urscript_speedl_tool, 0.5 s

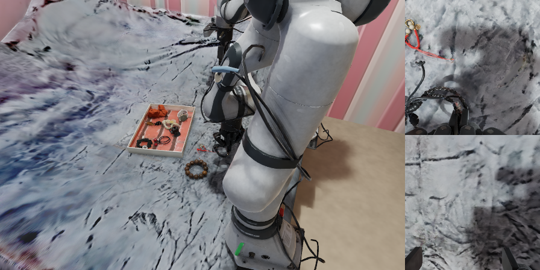R 107 553 1209, -1 100 0, 30 0 95, 89. L 105 689 713, -1 100 -1, 96 1 27, 8. Camera 767, 0 66 76, 100 0 0

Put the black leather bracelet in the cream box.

speedl(in_tool([0.000, 0.000, 0.000, 0.00, 0.00, 0.00]), a=5) # right
rq_move(0) # right
speedl(in_tool([0.000, -0.001, -0.001, 0.00, 0.00, 0.00]), a=5) # left
rq_move(255) # left
